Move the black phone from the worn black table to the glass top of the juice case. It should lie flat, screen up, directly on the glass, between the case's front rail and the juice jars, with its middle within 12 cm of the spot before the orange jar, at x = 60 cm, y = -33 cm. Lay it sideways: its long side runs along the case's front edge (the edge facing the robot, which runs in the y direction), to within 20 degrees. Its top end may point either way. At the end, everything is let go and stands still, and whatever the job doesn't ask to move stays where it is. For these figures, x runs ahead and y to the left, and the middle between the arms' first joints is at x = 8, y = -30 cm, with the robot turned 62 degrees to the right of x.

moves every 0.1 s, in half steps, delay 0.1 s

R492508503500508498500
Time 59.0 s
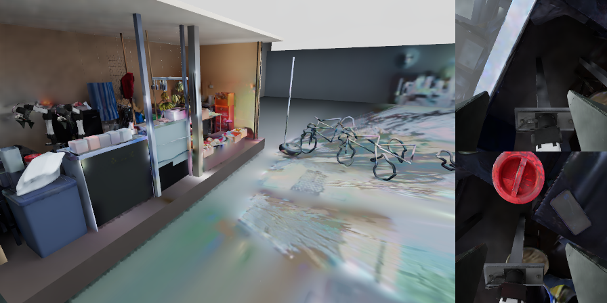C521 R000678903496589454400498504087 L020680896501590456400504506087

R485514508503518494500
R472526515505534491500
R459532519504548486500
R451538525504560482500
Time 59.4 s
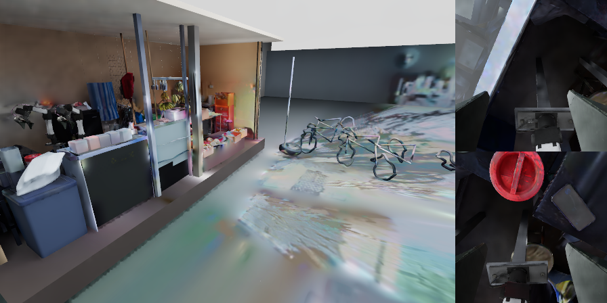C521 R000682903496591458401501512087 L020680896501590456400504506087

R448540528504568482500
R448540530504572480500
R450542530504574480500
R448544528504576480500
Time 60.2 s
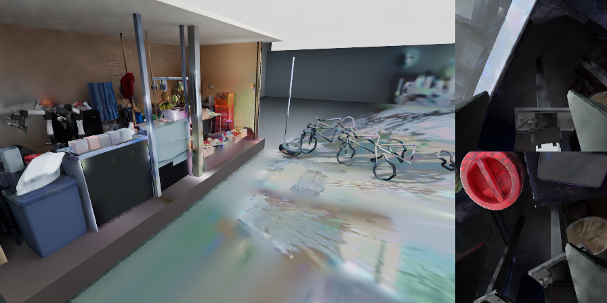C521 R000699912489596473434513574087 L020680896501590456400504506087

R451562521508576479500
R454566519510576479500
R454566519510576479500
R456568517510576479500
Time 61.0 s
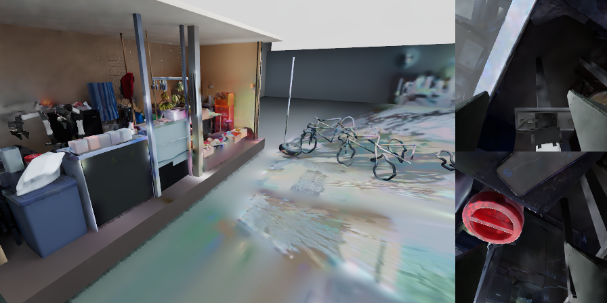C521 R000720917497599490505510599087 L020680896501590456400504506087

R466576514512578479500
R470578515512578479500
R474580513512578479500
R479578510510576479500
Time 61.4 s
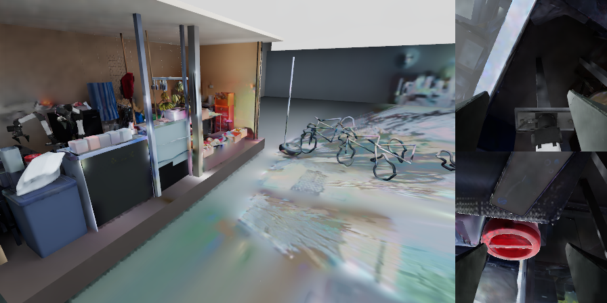C521 R000732919505600496541501591087 L020680896501590456400504506087

R483576508510576481500
R489570505508568483500
R494564503508562483500
R494566503503544488500
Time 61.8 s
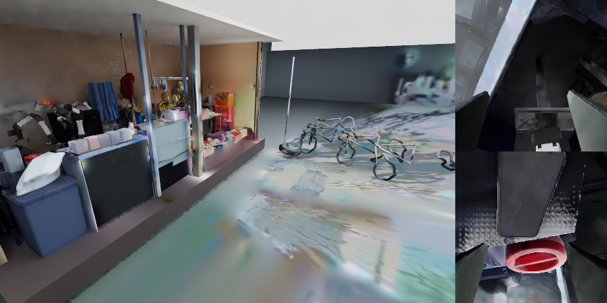C521 R000743920512599500569492572087 L020680896501590456400504506087

R494570503503528492500
R502560504501516492500
R504548504501510492500
R504528504501508494500
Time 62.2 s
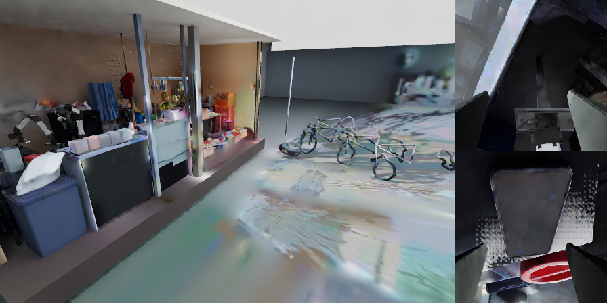C521 R000753919515599499577489563087 L020680896501590456400504506087

R504516504500506496500
R502508504500506498500
R502508504500506498500
R502506504500506498500
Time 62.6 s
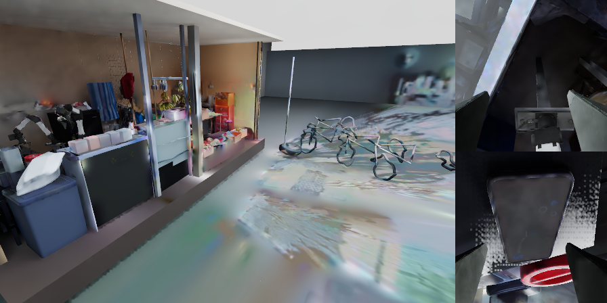C521 R000755919515599499577488562087 L020680896501590456400504506087

R502506504500506496500
R502504504
R500504502
hold
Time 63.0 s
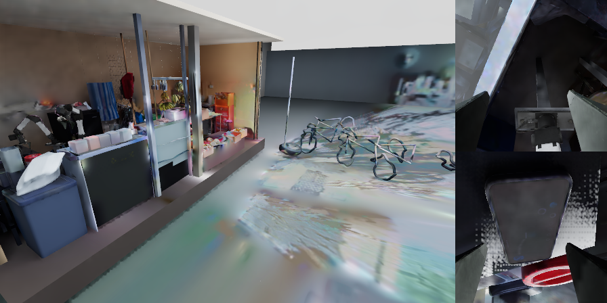C521 R000756920516599499579488561087 L020680896501590456400504506087

hold
hold
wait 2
R500510500496500502500
R502522500494502501500
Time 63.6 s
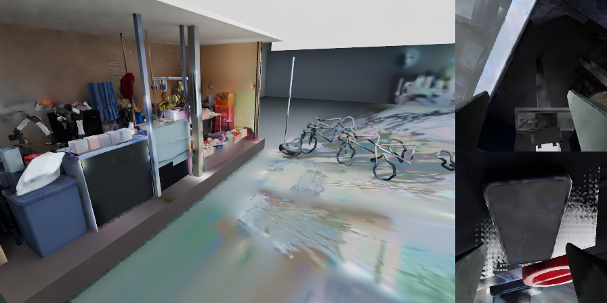C521 R000756920517599498579488560087 L020680896501590456400504506087

R509528505492502501500
R513530506492500499500
R517522508
R519516508
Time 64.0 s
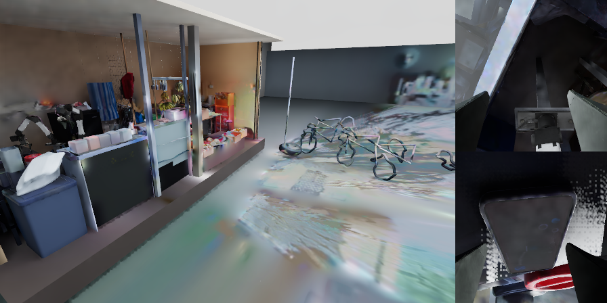C521 R000761920515599494580491559087 L020680896501590456400504506087

R517512508498498502500
R513506508495498506500
R511506507493496511500
R511508507490496515500
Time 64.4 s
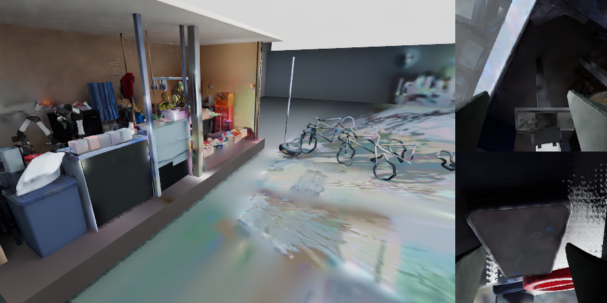C521 R000763921514599490581494558087 L020680896501590456400504506087

R511506507492496513500
R511504507497496510500
R509502507500494504500
R509502507
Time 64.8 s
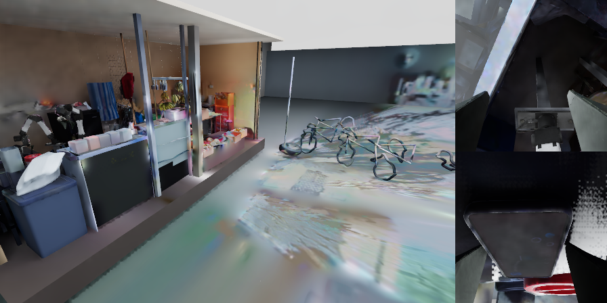C521 R000764921507599485582503558087 L020680896501590456400504506087

R509502507502494502476
R509502507504494502476
R502502504502496502485
R502502502502496502485
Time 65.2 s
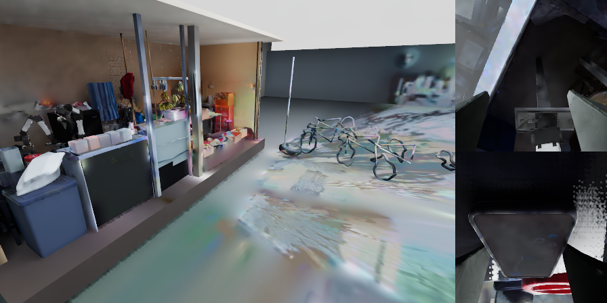C521 R000764921508599485581503558079 L020680896501590456400504506087

R502502502502496502485
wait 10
R496482498 L490504501498502502500
R491462493 L480506502496506502500
R496426485502492504490 L465512506491510505500
R495392475497490510490 L450512510487514507500
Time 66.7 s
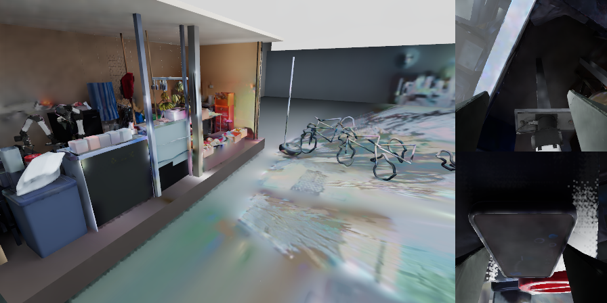C521 R000763923512599488581497558079 L019681895500589455400504507087

R505364456490468517490 L436514515483520510500
R523352444486450518490 L422518515481522512500
R553364440486436515490 L410526516480526516500
R571378440486432513490 L403530519482526518500
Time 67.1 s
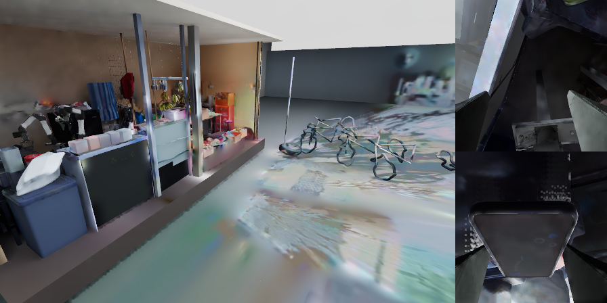C521 R000747921514599493570495571079 L010684896494584446402504518087

R584392437486432513490 L399534521482528518500
R590400434485432510490 L399534521482528518500
R596410433485432508490 L401538521482528518500
R601418431485434508490 L403540521484528518500
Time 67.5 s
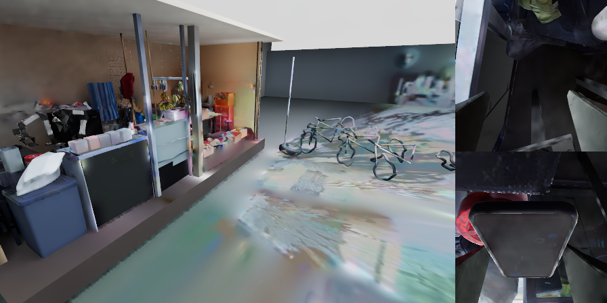C521 R000734914515599499538495592079 L000689897478574437406502535087

R609426432485434506490 L405542521484528516500
R612432434487436505490 L407542519484526516500
R616440437488436503490 L415544518486524515500
R620452437490436501490 L422546515486522513500
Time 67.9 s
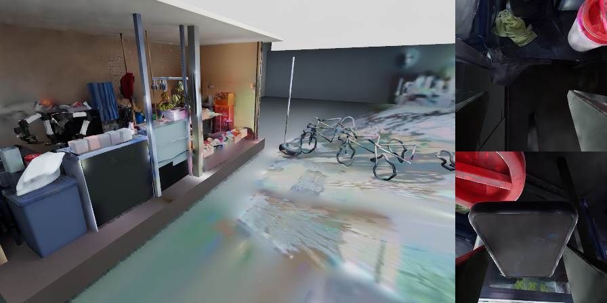C521 R000726906513599502501498600079 L000695899461563433414501551087

R624464442494436499490 L430546512487520511500
R625466444494436499490 L438544511487520509500
R623470446494440497490 L449542508489516507500
R619472449494442497490 L453540505489516505500
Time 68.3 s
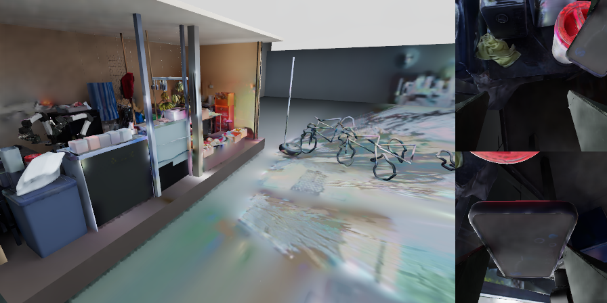C521 R000723899511599507464497593079 L000701900448553433422501562087

R608476456494448497490 L461538504496510502500
R599480461494452497490 L468540500500506498500
R582480467494460495490 L474538497
R572480472494466495490 L480536496
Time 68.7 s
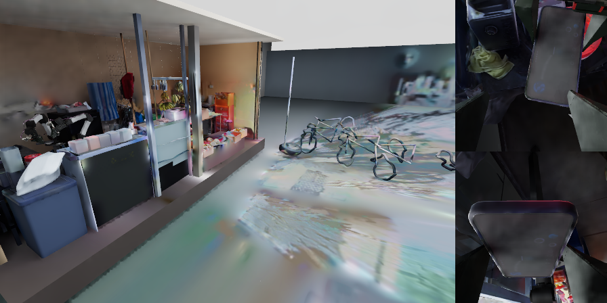C521 R000722893508599511439496579079 L000706899442549434426503567087

R555480478494474495490 L486530496
R546480481494478495490 L490526497
R530480487494486495490 L494518499
R521480488494492495490 L498514502
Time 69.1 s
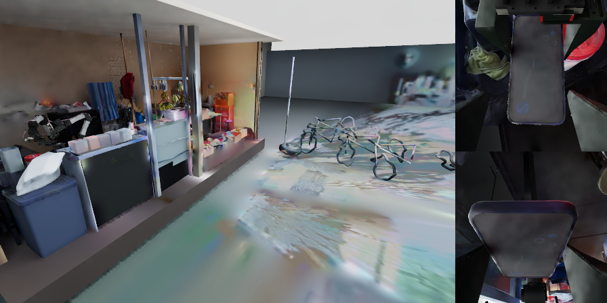C521 R000723891507599513429496570079 L000709898443549434426504567087

R515480492494496495490 L498510502
R513480491494496495490 L498510504
R513480491494496495490 L498510504
R513480491494496495490 L498510504
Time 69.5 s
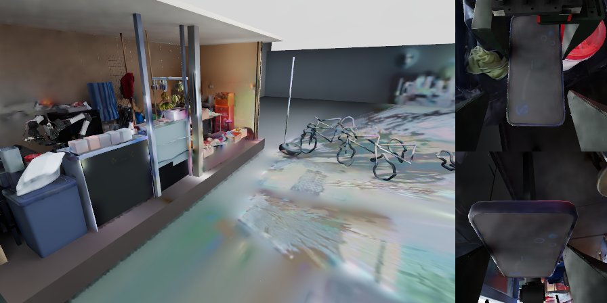C521 R000722891507599513428496569079 L000710898443549434426504567087

R513484493496498498490 L498508502
R508490497 L498506502
R504496498
hold
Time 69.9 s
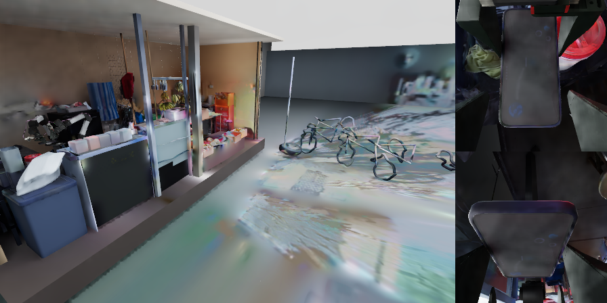C521 R000720890508599511426498568079 L000711898443550435426503567087

hold
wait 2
L491510491
L484520482500498502500
L480532480
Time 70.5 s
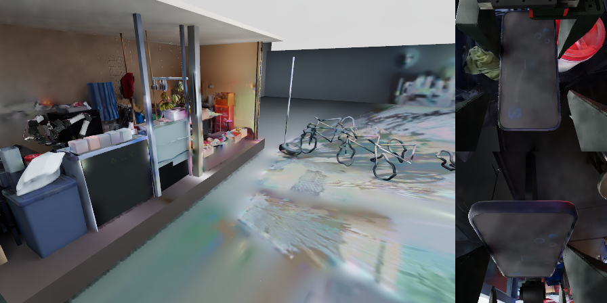C521 R000720890508599511426498568079 L000711897443549434426503567087

L484536484504496498500
L489530489
L495524493
L498516496
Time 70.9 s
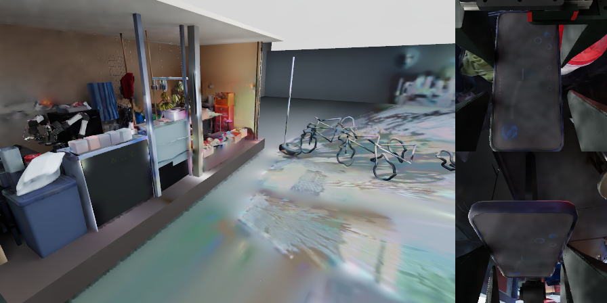C521 R000720890508599511426498568079 L000717894443549434425502566087

L498512498
L500508498
L500504498
hold
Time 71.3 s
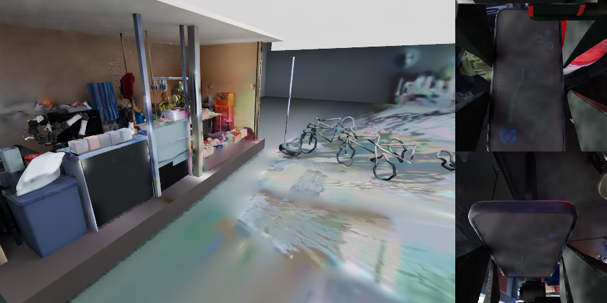C521 R000720890508599511426498568079 L000719894444550434424502566087

hold
hold
hold
L500500498500500500477
L500500498500500500477
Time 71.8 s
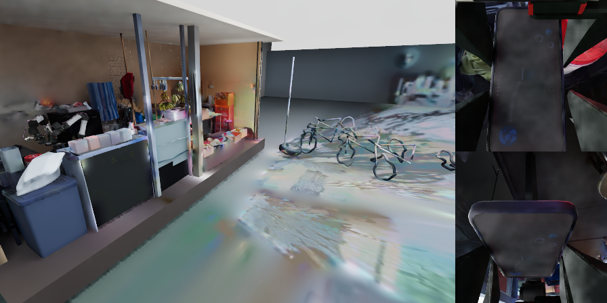C521 R000720890507599511426498568079 L000719894444550434424502565083

L500500500500500500486
L500500500500500500486
L500498500500500502486
R502500500498500498514
R502500500498500498508
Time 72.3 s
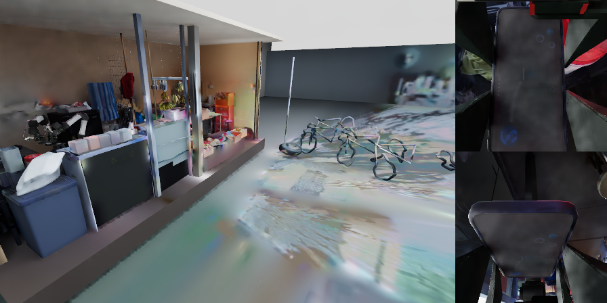C521 R000720890507599511426498568079 L000719894444550434424502565079

R502500502500500498507
R496500504 L498492498
R496502502 L498488496
R496502502 L496488498
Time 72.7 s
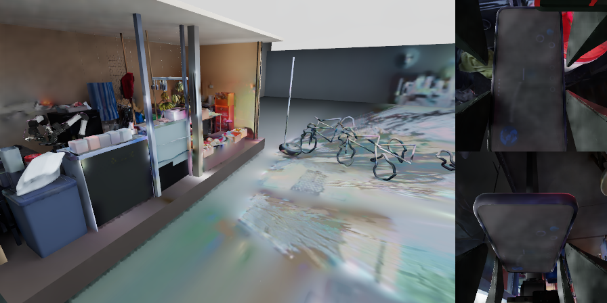C521 R000720890509599511427499568086 L000720894445551434424502565079

R496488498 L496488498
R499476494 L496488498
R493462489 L502490500
R485462486 L506490505
R466472502495506507500 L524488503
